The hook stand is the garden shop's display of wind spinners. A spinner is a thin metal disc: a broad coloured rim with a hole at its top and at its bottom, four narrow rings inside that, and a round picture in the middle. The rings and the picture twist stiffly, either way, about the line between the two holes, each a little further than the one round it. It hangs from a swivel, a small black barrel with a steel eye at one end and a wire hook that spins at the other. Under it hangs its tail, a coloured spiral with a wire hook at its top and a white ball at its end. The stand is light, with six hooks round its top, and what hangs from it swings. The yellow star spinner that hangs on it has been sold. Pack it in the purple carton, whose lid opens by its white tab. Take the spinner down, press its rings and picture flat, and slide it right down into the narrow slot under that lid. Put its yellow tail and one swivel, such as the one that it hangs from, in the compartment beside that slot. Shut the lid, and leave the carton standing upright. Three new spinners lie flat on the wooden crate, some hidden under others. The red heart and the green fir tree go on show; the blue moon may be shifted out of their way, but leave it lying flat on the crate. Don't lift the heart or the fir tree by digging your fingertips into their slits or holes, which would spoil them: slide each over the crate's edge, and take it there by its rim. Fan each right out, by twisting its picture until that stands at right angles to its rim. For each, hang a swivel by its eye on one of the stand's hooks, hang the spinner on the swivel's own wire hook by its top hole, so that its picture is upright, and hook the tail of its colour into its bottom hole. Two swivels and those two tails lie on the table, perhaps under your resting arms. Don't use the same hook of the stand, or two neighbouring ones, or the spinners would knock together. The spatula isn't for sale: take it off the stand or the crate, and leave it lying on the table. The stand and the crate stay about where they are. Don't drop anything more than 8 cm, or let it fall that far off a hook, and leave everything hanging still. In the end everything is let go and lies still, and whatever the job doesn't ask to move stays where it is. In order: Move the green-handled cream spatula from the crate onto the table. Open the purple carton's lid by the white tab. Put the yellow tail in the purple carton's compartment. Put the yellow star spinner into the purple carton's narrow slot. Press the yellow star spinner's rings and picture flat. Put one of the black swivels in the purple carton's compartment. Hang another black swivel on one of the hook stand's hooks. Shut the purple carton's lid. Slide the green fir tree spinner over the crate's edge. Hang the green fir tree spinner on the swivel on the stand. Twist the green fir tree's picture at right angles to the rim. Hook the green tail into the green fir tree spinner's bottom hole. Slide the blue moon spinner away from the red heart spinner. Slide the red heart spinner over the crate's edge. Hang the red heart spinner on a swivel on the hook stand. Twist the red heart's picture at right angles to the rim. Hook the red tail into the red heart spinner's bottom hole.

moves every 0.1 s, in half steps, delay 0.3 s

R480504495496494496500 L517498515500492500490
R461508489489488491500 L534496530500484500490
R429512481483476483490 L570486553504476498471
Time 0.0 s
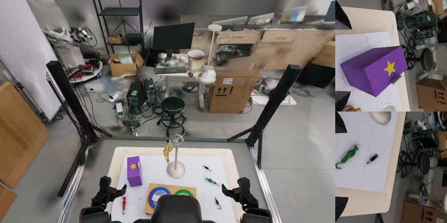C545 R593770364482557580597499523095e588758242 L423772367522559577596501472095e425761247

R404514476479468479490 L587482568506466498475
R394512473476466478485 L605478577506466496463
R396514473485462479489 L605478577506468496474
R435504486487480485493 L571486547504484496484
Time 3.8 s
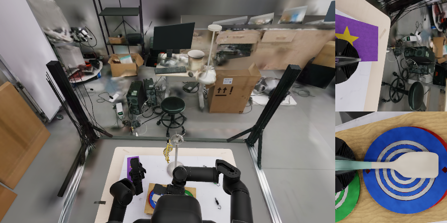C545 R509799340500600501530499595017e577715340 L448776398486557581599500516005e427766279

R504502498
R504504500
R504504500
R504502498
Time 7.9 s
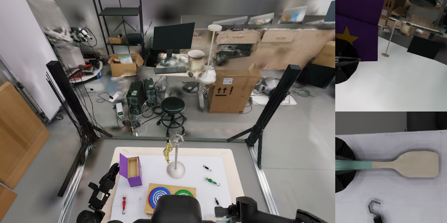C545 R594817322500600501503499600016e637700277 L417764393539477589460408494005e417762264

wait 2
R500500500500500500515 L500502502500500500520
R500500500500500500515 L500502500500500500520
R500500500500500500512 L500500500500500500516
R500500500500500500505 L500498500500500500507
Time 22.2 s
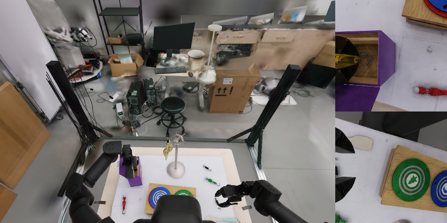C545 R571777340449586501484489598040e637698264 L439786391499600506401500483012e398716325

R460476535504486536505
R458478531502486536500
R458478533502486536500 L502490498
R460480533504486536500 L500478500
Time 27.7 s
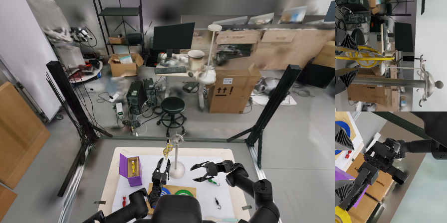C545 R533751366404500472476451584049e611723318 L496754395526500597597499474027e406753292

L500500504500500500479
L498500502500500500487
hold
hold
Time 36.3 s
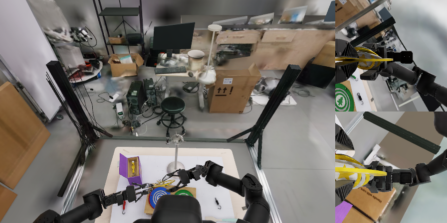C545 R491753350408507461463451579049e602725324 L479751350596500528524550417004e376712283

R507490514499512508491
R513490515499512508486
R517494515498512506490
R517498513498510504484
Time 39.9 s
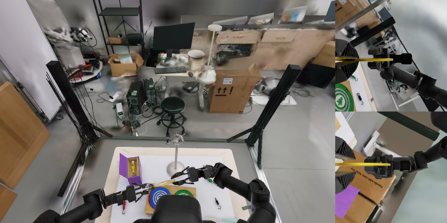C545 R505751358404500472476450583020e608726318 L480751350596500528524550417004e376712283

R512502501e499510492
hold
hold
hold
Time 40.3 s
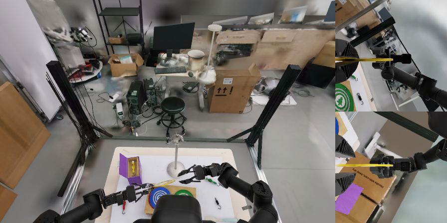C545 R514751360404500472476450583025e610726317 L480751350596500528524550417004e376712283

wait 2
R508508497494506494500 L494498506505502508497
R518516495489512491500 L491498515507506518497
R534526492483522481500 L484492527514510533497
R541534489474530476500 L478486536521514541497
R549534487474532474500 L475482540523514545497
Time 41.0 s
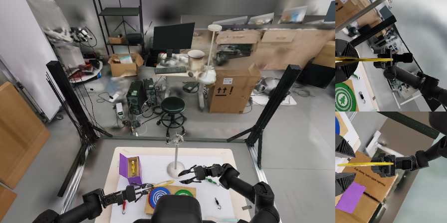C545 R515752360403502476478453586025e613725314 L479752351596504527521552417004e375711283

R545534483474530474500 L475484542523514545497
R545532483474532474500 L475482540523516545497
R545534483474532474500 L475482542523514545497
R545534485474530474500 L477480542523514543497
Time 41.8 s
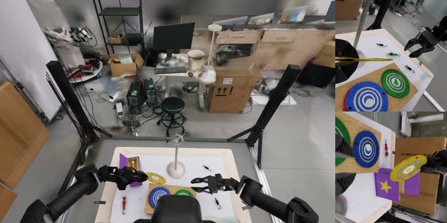C545 R535769358409538515513492599025e634706288 L468751364580558515464567435004e374702287

R543530489476530474505 L479478543521514543497e523544549
R545530489476530474500 L479478545523514543497
R546530491474532474500 L477480546523514541497
R546530491476532474500 L477480546523514543497
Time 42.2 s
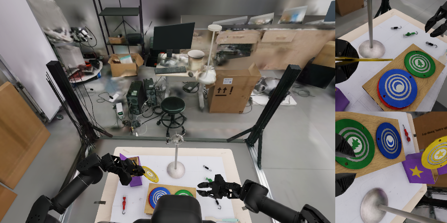C545 R546778355424559526537508593027e637699279 L462750371558580516436557449004e377708294

R546530493476530474500 L477484544521514543497
R544532491474530476500 L479482542521514543497
R544530495476530474500 L477484542521514543497
R548532495476532474500 L477484542521514543497
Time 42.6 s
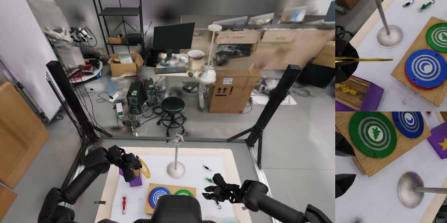C545 R557786352445578529561515578029e637697278 L456748379532592524415539465004e383714305

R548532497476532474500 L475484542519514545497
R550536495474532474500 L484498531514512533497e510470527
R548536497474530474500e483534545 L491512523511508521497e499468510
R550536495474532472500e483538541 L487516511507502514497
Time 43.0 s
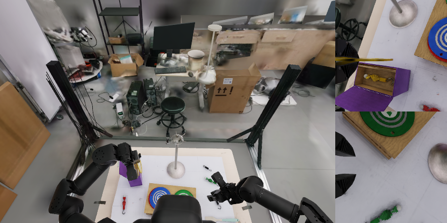C545 R567793349468592522581515557029e636699285 L450746387504593536403512478004e389714315

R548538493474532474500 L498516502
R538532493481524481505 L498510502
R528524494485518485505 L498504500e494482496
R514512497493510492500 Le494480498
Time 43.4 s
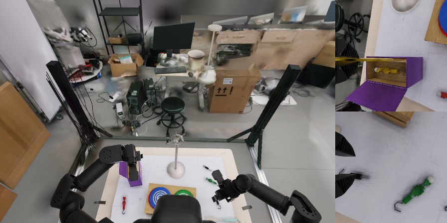C545 R578801348491599508594506533029e632705294 L449748391493591542401500484004e390710318

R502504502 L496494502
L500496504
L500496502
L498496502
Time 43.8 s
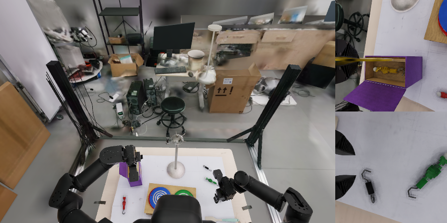C545 R582804347500600500597500522033e630708298 L448749391493591541401500484004e389709317

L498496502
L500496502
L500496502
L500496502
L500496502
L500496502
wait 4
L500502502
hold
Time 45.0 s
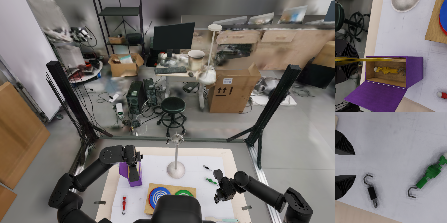C545 R582804347500600501597500522034e630707298 L448749391493591542401500484004e389708317

L500508502
L500512502
L500510500e496486498
L500512500e494482498
L496510500
L498510500
L500510500
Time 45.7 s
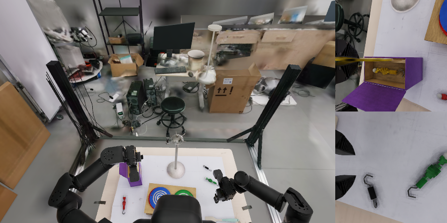C545 R582804347500600501597500522034e630707298 L449751391493591542401500484004e389707317

L500514500
L500514498
L500512498
L500510498
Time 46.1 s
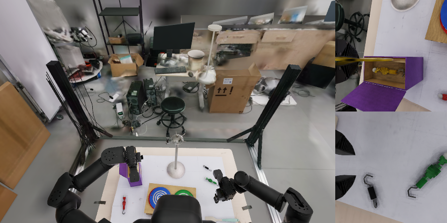C545 R582804347500600501597500522034e630707298 L449752392493590542401500484004e388707317

L498508498e496490498
L498506498e496488498
hold
hold
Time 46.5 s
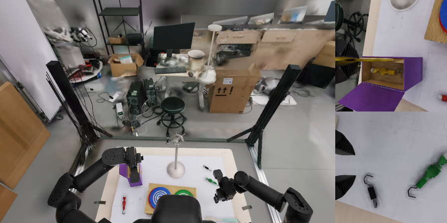C545 R582804347500600501597500522034e630707298 L449754391493591542401500484004e388707317

hold
hold
R502500502500490500500 L500510504492500499497
R504500504500480500500 L498520506486500497497
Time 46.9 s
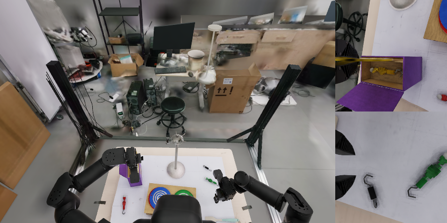C545 R582804347500600501597500522034e630707298 L448755391493590542401500484004e388706317

R507498510500464500500 L497532512478500495497
R507498514500452500500 L497542516472500496497
R507496516500452500500 L495546520470498496497
R505494514500452500500 L495548518468498496497
R505494512500450500500 L493548518470498496497
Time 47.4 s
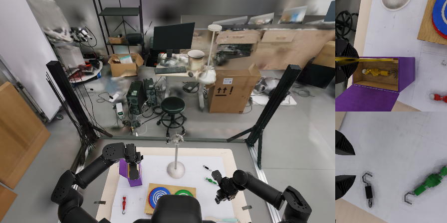C545 R584805347500600500591500542034e630707300 L448759392496595530401501484004e391706321

R503496512500448502500 L493550518472498496497
R503496510500448502500 L495544512480498497497e544492535
R506498504500450500500 L497536508488498499497e530492524
R506500502500450500500 L494528504
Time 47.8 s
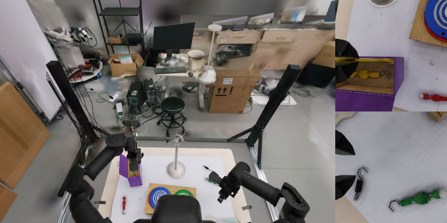C545 R587805350500600500570500572034e629707302 L448769396499600508401501484004e401708330

R508500499498450498500 L498530502
R512500499498450498500 L498526498
R512502503500450500500 L498522496
R516502503498452500500 L500512498
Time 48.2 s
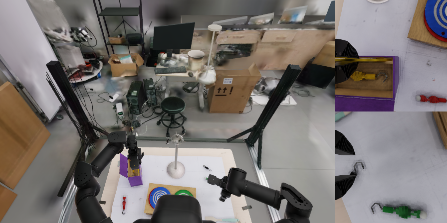C545 R588804353500600501538499592034e630702300 L448776397501600501401501483004e406708334

R516502505498452498500 L500508498
R517502509500452498500 L500504498
R516502507500452500500 L500504498
R519500509500454500500 L500504498
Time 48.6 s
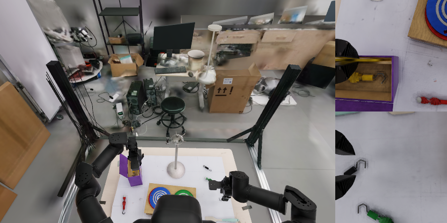C545 R590804354499600500501500600034e632699297 L448779397501600501401501483004e407709334

R519500509500454498500 L500504498
R515500509500464498500 L500504498
R511500507500476500500e500508496
R506500506500488500500e502508496
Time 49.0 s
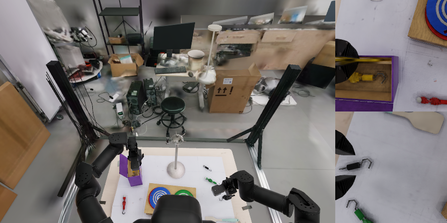C545 R592804355499600500464499593034e633698294 L448779397501600500401501483004e407709334

R504500502
hold
hold
R500510500 L500500500500500500514
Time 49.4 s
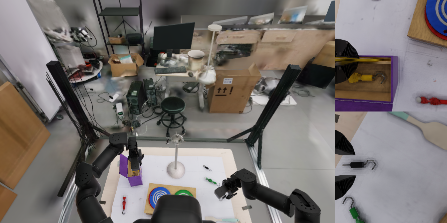C545 R593805356500600500450500587034e633698294 L448779397501600500401501483004e407709334

R500520500 L500500500500500500511
R500534498500498500500 L500490500500500500510
R500546496 L500480500
R500546496498498498494 L500458502500500500505
R500538496498498498494 L500442504
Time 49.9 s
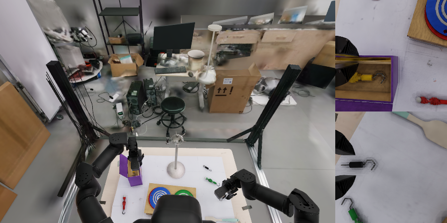C545 R594807357499600501450499587034e633699295 L447779397500600500401500483012e407709334

R500526500500498500494 L500450504
R500520498 L500466502
R500512500 L500482502e494476500
R498506500 L500492502e496476500
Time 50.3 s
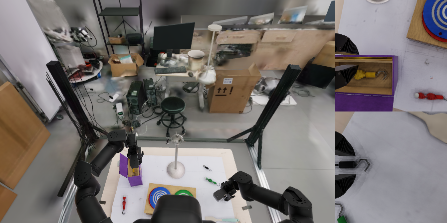C545 R594815356500600500449500586029e631701298 L448771397500600499401500483017e406706335

R498504500500500500489 L496496500
R498504500500500500489
R500502500500500500476
R498502500500500500480
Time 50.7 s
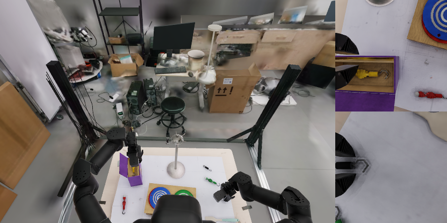C545 R594817356500600500449500586026e631702299 L447768397500600500401500484018e406703335

R498502500500500500488
R498502500500500500488
R498502500500500500488
hold
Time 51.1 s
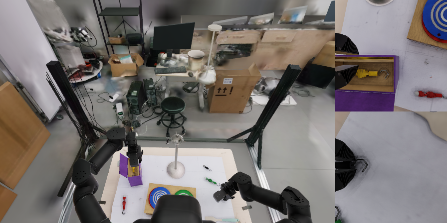C545 R594817356500600500449500586013e631702299 L447768397500600500401500483018e406702335

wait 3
R498484500 L516478501
R498468500 L530456502498498496500
R492442503502502504490 L547464487491492481500
R482426505503502510490 L550482471484482469500
R449430509506504526490 L545498459480478465500e473506480
R423442513509506540490 L549502455478478463500e470510476
R410448510511506545490 L545502455478478465500
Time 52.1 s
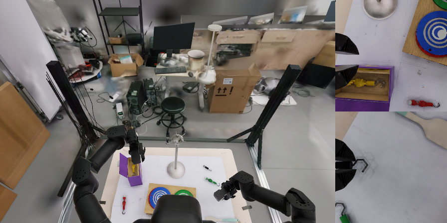C545 R593809355498600500449499586013e633700295 L455762395510599495403509478018e405701335

R408452510511508547490 L547502455478478463500
R406454506509508549490 L549504453478480463500
R406454504509508549490 L549504453478480463500
R408456506509508549490 L549502453477478461500
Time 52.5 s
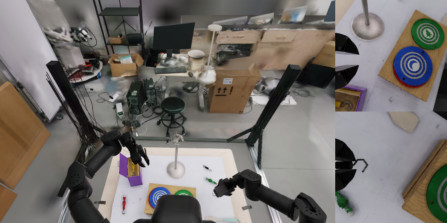C545 R576797357469595507456480588013e635698289 L466760386539591484414530459018e399704329

R408456506507506550490 L547502453477478461500
R408458504507506550490 L547504453478480463500
R406460504509508549490e493532514 L549504453476480464500
R406462500507508550490e489540519 L549512459480484471500
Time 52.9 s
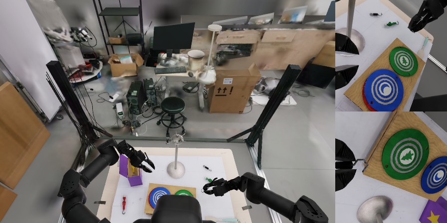C545 R555787359437576516473459587013e635699287 L477759378566572480433545440018e393708322

R404458502507506550490 L550522463487488481500
R404458502507506550490 L544520473493496490500e503530490
R404458504507506550490 L531520482e508526497
R404460502507506550490 L520508493
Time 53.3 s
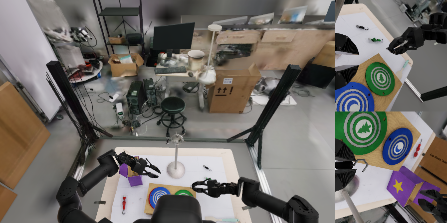C545 R535777360415546525496447585013e633705292 L487760370584551482454549426018e390713316

R404458502507506550490 L508504497
R406460502507506550490e440588536
R406458504509508549490e428598529
R426468505507508540490
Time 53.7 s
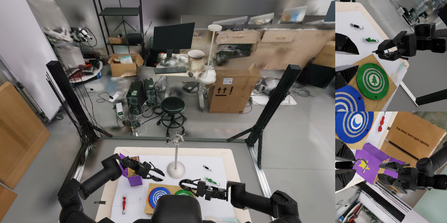C545 R515767361406509532522445581013e626717302 L492763367585549482456548424018e390717315

R444476504504504528490
R474490506501502514490
R492498503
hold
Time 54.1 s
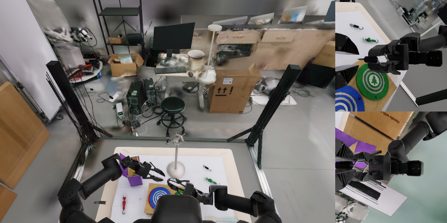C545 R498759362409478536542451576013e613732308 L493763367585549481456548424018e390717316

hold
hold
hold
hold
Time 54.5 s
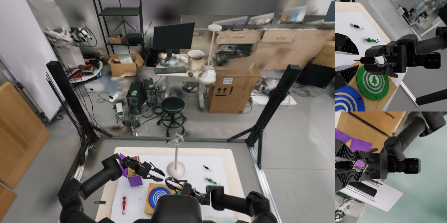C545 R496758362410474536544452576013e610735309 L493763367585549481456548424018e391717316

hold
L504506500
L510512499
L518516499
L522520497
L518516495
L512510495
L506504498498500500482
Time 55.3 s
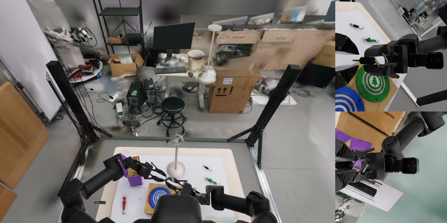C545 R496758362410474536544452576013e610735309 L495765367585549482456549425018e392718317

L504502498498500500482
L500500498500500500489
hold
hold
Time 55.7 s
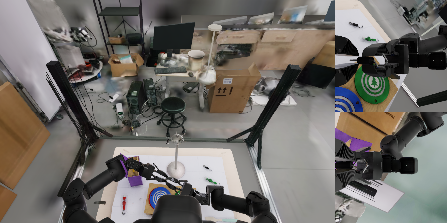C545 R496758362410474536544452576013e610735309 L497767367585549481456548424007e393719317

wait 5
R500500500500500500516
R500500500500500500516
R500500500500500500513
R500500500500500500506
hold
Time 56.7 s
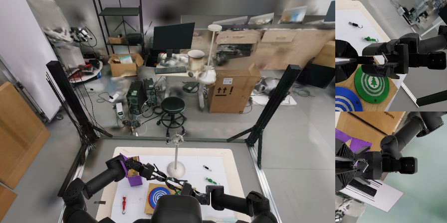C545 R496758362410474536544452576018e610735309 L497767367585549482456548424002e393719317

hold
hold
hold
hold
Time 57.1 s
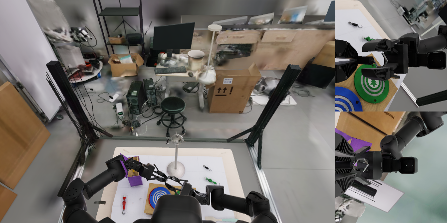C545 R496758362410474536544452576027e610735309 L497767367585549481456548424002e393719317

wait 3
R514504493
R527508488 L498500500
R550520495496504494507 L477492510502500504499
R562530500489506489507 L455484517505502508499
R570538521476510476505 L438488536517506521499
R567542540468514466500 L435498548526512532499
R569536546466514466500 L435498554530512536499
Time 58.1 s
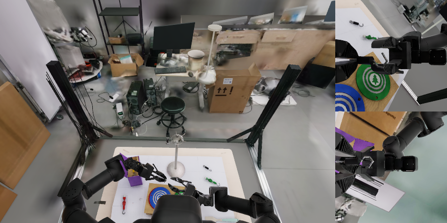C545 R502760361410477538544453576030e614732306 L494766367584551481454548425002e392718317

R565536544466514466500e546444463 L437500554530512536499
R567536548466516464500e536448466 L437500552530514536499
R565530548466516466500 L437498552530514536499
R565528550468514466500 L437498552530512536499e507490512
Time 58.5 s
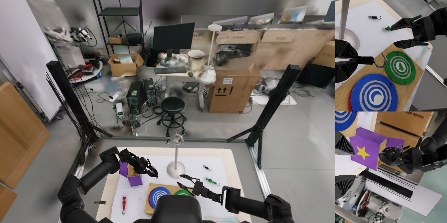C545 R517770370413509548542462583033e625721300 L480768376568572485437547438002e391713319

R566530552468514466500 L437500552528512536499e507494510
R568530554468516464500 L441500548528514534499
R568530554468516464500 L439502548528514536499
R564528554468514466500 L437500550528514536499
